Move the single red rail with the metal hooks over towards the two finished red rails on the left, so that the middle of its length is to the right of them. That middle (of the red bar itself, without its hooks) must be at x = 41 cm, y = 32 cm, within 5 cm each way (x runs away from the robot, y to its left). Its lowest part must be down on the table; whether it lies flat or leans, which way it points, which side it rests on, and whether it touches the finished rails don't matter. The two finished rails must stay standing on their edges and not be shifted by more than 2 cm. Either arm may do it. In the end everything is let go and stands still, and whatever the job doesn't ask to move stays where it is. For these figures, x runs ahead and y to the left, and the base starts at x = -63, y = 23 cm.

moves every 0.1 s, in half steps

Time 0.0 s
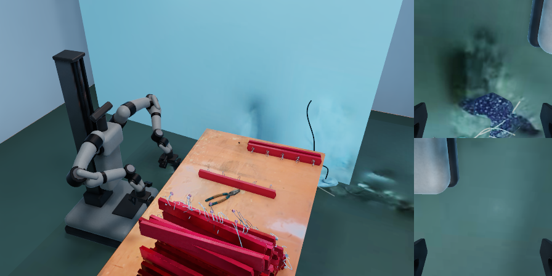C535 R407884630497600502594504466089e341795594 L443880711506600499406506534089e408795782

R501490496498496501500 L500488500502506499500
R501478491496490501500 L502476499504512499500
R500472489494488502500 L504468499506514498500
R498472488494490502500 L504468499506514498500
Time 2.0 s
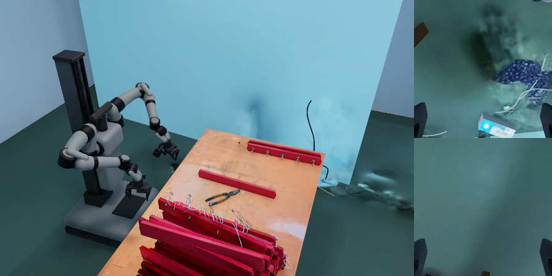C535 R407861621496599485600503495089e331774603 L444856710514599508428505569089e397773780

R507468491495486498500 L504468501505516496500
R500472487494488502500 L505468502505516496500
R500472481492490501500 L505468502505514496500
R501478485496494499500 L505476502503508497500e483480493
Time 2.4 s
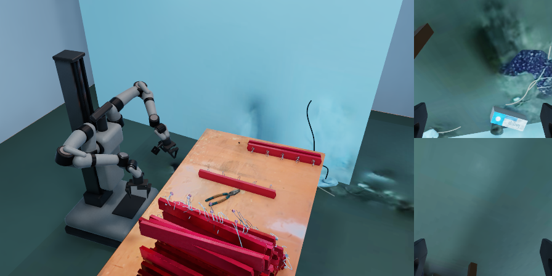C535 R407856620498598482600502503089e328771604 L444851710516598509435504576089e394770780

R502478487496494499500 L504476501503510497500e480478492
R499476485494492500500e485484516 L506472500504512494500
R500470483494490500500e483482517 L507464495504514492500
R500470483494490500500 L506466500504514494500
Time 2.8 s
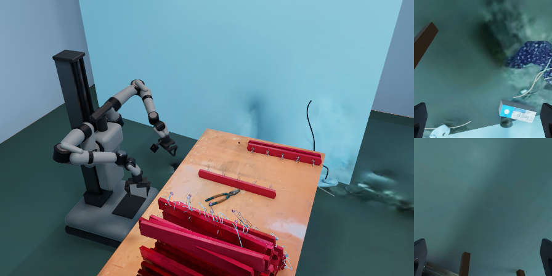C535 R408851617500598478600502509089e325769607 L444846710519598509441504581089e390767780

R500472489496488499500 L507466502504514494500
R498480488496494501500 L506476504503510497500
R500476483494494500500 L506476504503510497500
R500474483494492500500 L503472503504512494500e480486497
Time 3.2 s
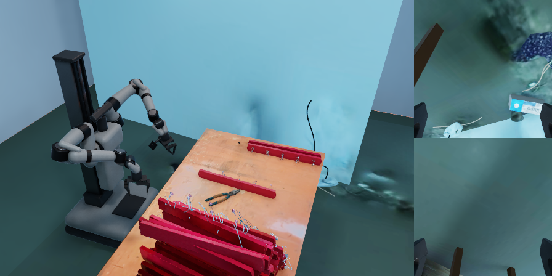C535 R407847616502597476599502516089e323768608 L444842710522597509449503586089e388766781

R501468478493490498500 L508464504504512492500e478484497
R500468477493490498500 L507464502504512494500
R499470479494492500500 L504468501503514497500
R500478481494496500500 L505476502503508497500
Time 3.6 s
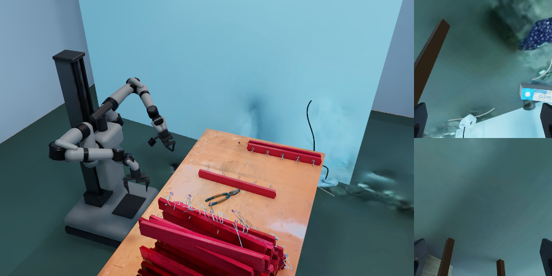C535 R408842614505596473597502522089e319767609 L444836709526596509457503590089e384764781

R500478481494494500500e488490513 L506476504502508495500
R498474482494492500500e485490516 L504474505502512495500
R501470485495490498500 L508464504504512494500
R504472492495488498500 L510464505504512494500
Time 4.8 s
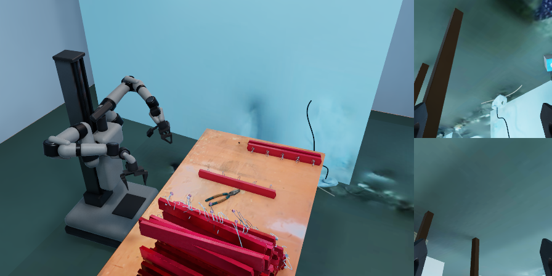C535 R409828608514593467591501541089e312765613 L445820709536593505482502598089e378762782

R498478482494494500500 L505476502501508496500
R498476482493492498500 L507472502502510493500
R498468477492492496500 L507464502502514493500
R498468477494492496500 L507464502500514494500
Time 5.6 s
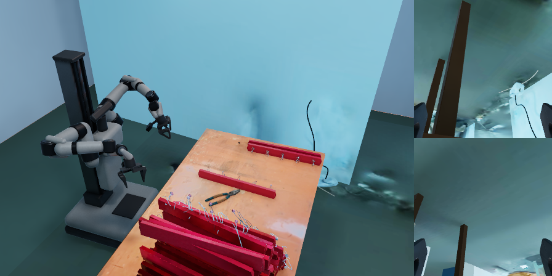C535 R408819604520591463586502551089e309765614 L446811709541591500498501600089e375761783

R502466480494490496500 L508462499499514492500
R502468480496490495500 L509462501500514494500
R502468480496490495500 L507466502500514494500
R501478485496494495500 L504476501498508494500
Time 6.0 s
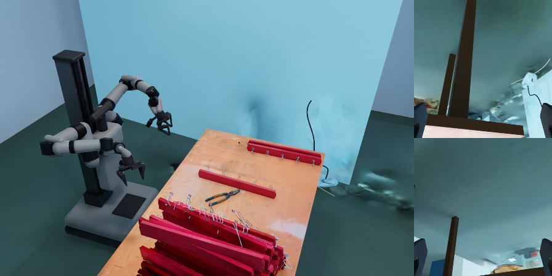C535 R409813602525589463582501557089e307765615 L446805709544590496507501600089e374761783

R499478485494494496500 L504476501500508494500
R499474485495492498500 L504470501500512494500
R502466482496490495500 L506462500499514492500
R502468480495490493500 L506464500500514494500
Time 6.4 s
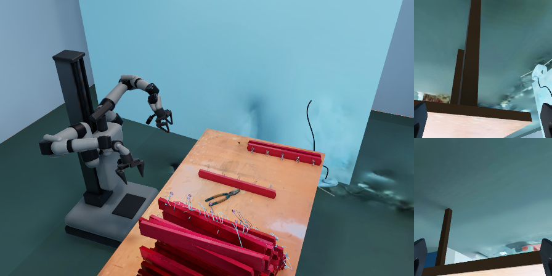C535 R409809600530588462578501562089e307765615 L447800709547588492515501599089e374761783

R500470481494490496500 L505466502500514494500
R499478485497494497500 L504476501498510494500
R499478485497494497500 L504478501498510494500
R499476485497492497500 L505470502500512494500
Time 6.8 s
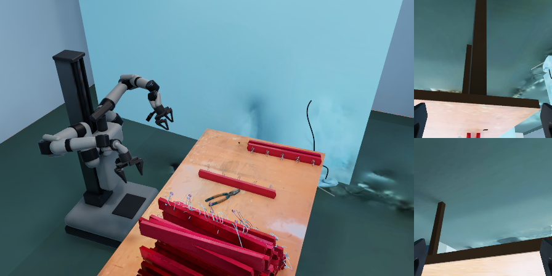C535 R409804599533586462574501567089e306765616 L447795709549586487524501597089e373760783

R500468481494490494500 L507464502500512494500
R500468481494490494500 L504468501500512494500
R498470482496490495500 L504468499498514494500
R498478484497494497500 L504478499499510496500
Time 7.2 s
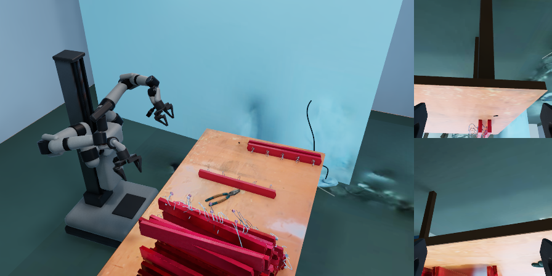C535 R410799596539584462569500572089e305765616 L447789709551584482532501595089e373760783

R499478485497494497500 L504478501499510496500
R499474485497492497500 L504476499500512494500
R500468483496490495500 L506466500497514492500
R500472483496490495500 L504468501498514494500
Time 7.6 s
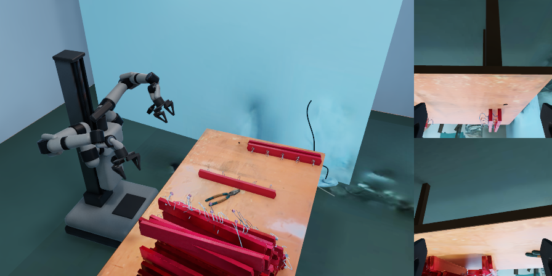C535 R410794594544582464565499576089e305764616 L448783709552582476540501592089e374759783

R500472483496490495500 L504470501499514496500
R500482487497494497500 L504480499501510497500
R499494492 L504492499
R499500496
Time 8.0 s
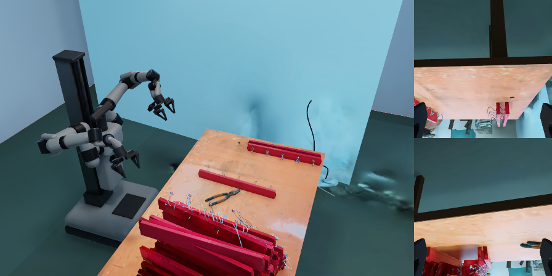C535 R410790593547581464562499578089e305764616 L448780708552581473545501589089e375759782

R499500496
R499500496
R499500496
R501498496
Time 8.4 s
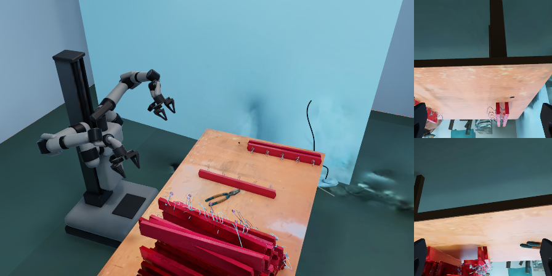C535 R410790593547581464562500579089e305764616 L448780708552581474545500589089e375759782

hold
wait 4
B505501501
B510501503
B515502504
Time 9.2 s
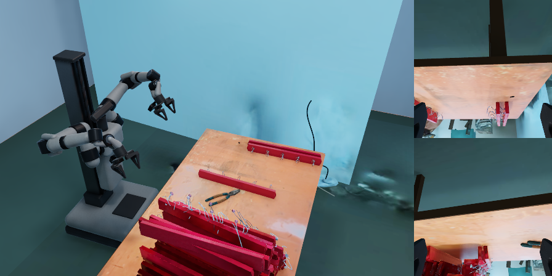C535 R411790592547581464562500579089e306764616 L449780708552581474545500589089e376759782

B518503505
B519503505
B519504505
B519504505
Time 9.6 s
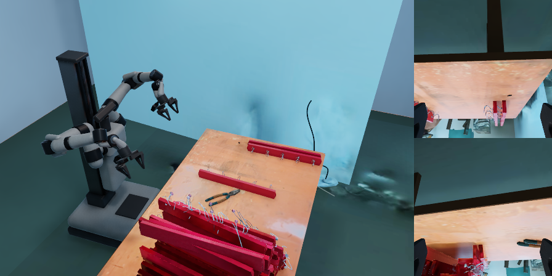C535 R416790592547581464561500579089e312764614 L454780708552581474544500590089e380759781

B519504506
B519504506
B518504506
B518504505
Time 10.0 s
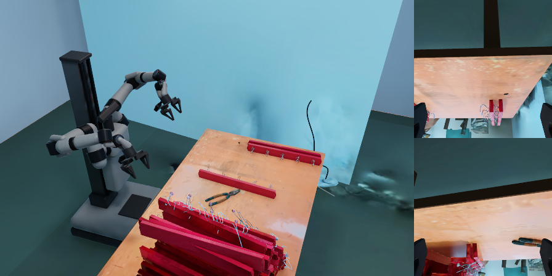C535 R423790592548581465560500580089e318764613 L458780709552581475543500590089e383759781

B518504505
B519503506
B519503506
B519503506
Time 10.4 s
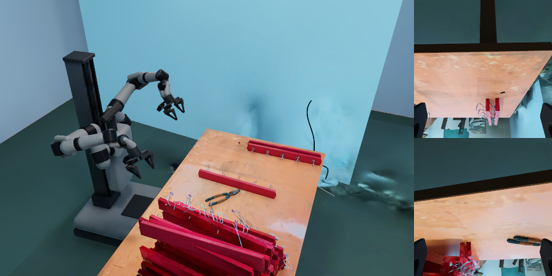C535 R429790592548581465559500581089e323764612 L463780709553581476542500591089e387759780

B519504505
B519504505
B519504505
B519504505
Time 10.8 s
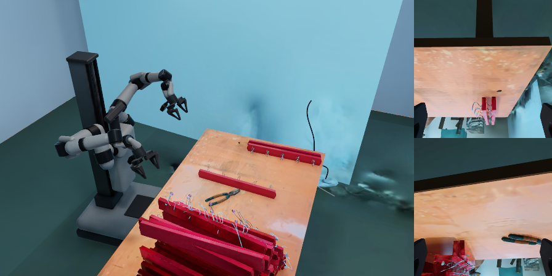C535 R435790592548581466558500581089e329764611 L468780709553581476541500591089e391759780

B519504506
B518504506
B518504506
B518504505
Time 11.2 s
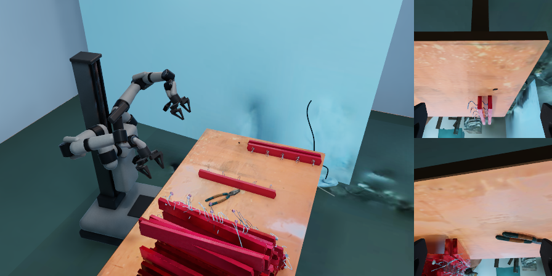C535 R441790592549581466557500582089e335764609 L472780710553581477540500592089e395759779

B519504505
B519503505
B519503506
B519503506
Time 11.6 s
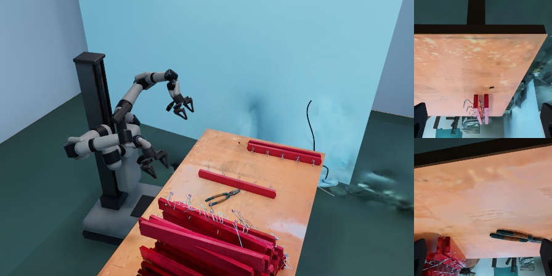C535 R447790592549581467556500583089e341764608 L477780710554581477539500592089e399759779

B519504505
B519504505
B519504505
B519504506
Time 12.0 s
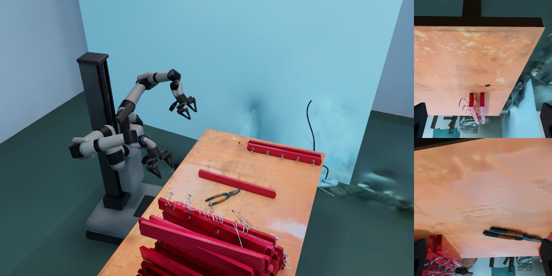C535 R453790592549581468555500583089e347764607 L482780711554581478538500593089e402759778

B518504506
B518504506
B518504506
B519504505
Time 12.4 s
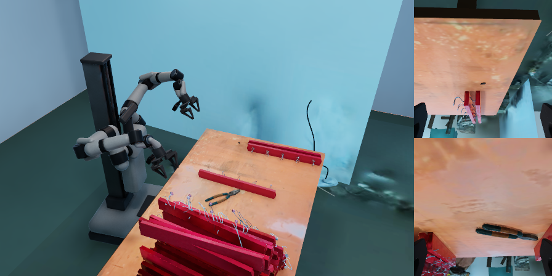C535 R459790593550581468554500584089e352764606 L486780712554581479536500593089e406759778

B519503505
B519503505
B519503505
B519504506
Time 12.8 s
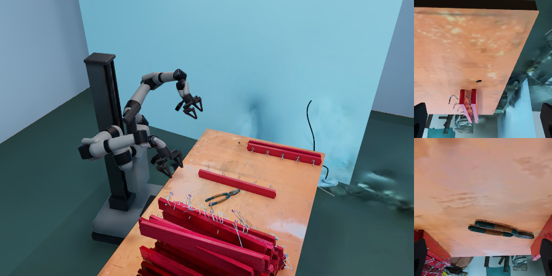C535 R465790593550581469553500585089e358764606 L491780712554581479535500594089e410759778

B519504506
B519504506
B519504505
B519504505
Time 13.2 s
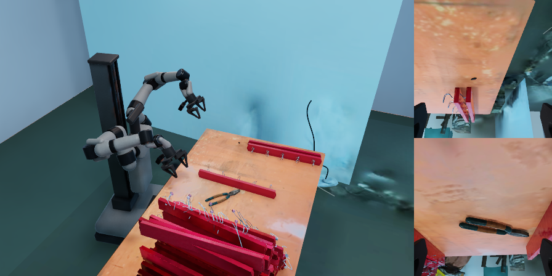C535 R471790594551581469552500585089e364764605 L495780713555581480534500594089e414759778

B519504505
B519504505
B519504506
B519503506
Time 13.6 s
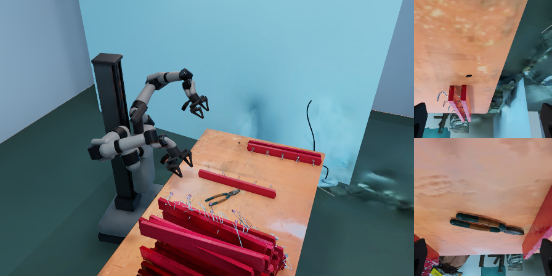C535 R477790594551581470551500586089e370764604 L500780714555581481533500594089e418759778

B519503506
B519503505
B518504505
B518504505
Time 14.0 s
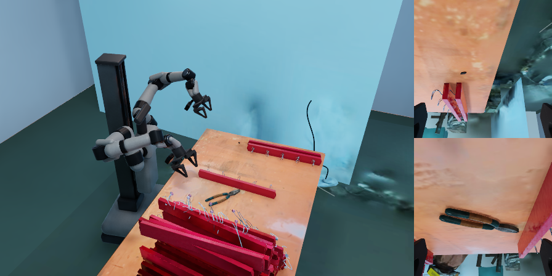C535 R483790595551581471550500586089e376764603 L505780715555581481532500595089e422759777

B518504505
B519504506
B519504506
B519504506
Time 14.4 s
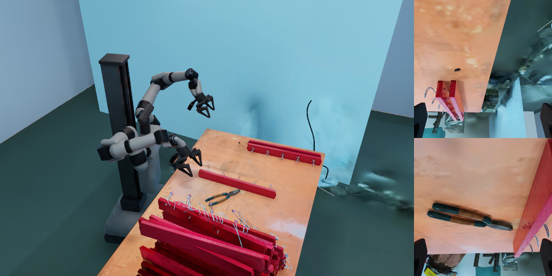C535 R489790595552581471549500587089e382764603 L509780716555581482531500595089e425759778

B519504505
B519503505
B519503505
B519503505
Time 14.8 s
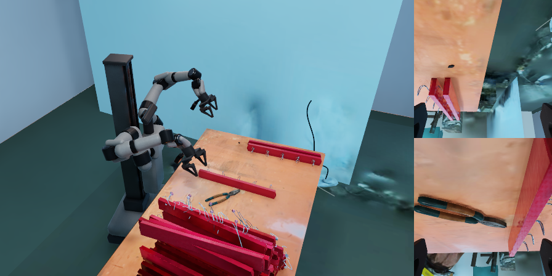C535 R495790596552581472548500588089e388764602 L514780717555581483530500595089e429759778

B519504506
B519504506
B519504506
B519504505
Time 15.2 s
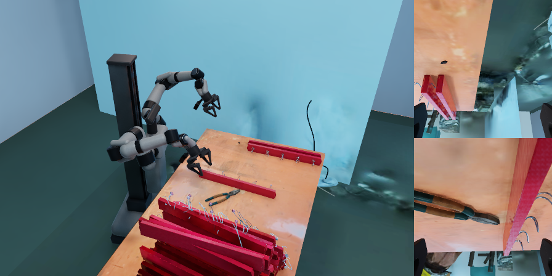C535 R501790597552581472547500588089e394764602 L518780718556581483529500596089e433759778

B519504505
B519504505
B519503505
B519503506
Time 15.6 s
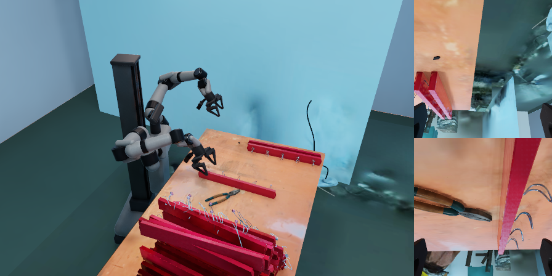C535 R507790598553581473546500589089e400764602 L523780719556581484528500596089e437759778

B519503506
B519504505
B519504505
B519504506
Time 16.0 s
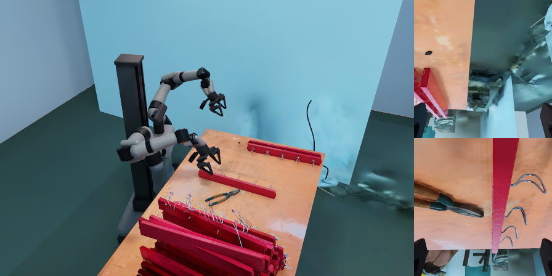C535 R513790599553581474545500589089e405764601 L527780720556581485527500596089e441759778

B519504506
B519504506
B519504505
B519503505
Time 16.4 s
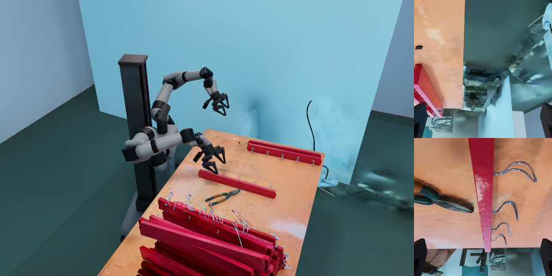C535 R519790600553581474544500590089e411764601 L532780722556581485525500597089e445759778

B519503505
B518503505
B514503504
B509503502
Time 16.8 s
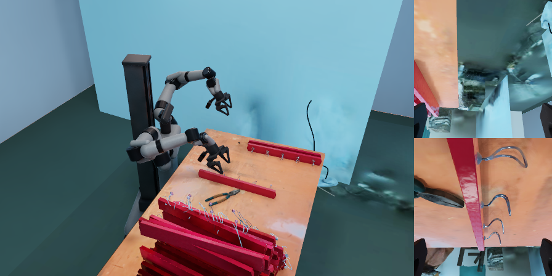C535 R524790601554581475543500590089e417764601 L536780722556581486524500597089e448759778

hold
hold
hold
hold
R500512496503500506466
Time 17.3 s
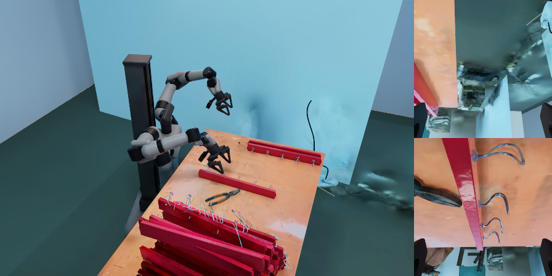C535 R525790601553581475543500590083e418764601 L537780723556581486524500597089e449759778

R501522490506498513466
R502528486506498517479
R505524491504498514500
R504522498503498510500
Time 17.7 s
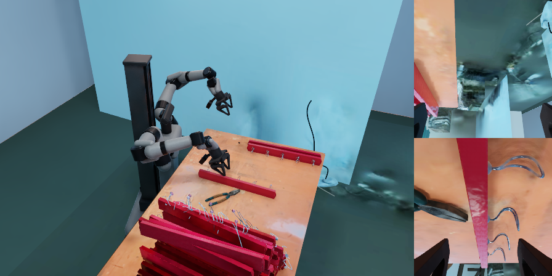C535 R525795598546586478543500590053e422763600 L537780723556581486524500597089e449759778

R502520498505498509500
R502520498505498509500
R502520496503498508500
R502518498501498508500
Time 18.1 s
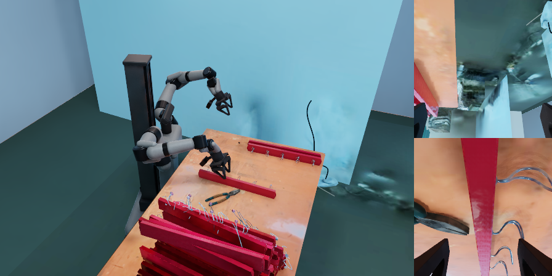C535 R525799597542589481542499591053e424763600 L537780723556581486524500597089e449759778

R502514498501498508500
R502514500503498506500
R502512500503498506500
R502508500
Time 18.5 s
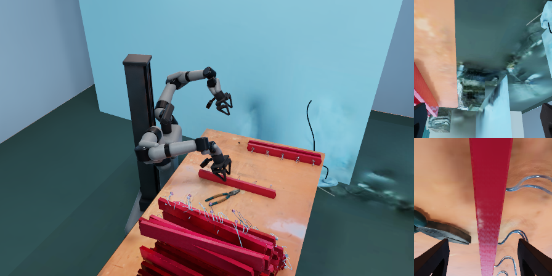C535 R526802596539591482542500591053e426763599 L537780723556581486524500597089e449759778

R502506504
R503506506
R502510504500498502500
R502512504502498504500
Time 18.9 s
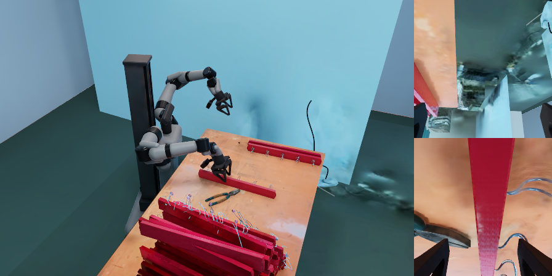C535 R526803596538591483542499591053e427764599 L537780723556581486524500597089e449759778

R502512504
R502512504
R502510504500500504500
R502512502
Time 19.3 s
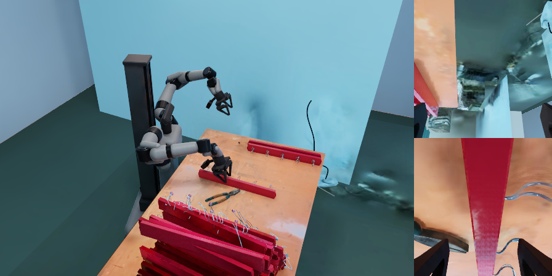C535 R526804596537592484541499591053e428764599 L537780723556581486524500597089e449759778

R502512500
R500514500500500504500
R500514500
R500510500
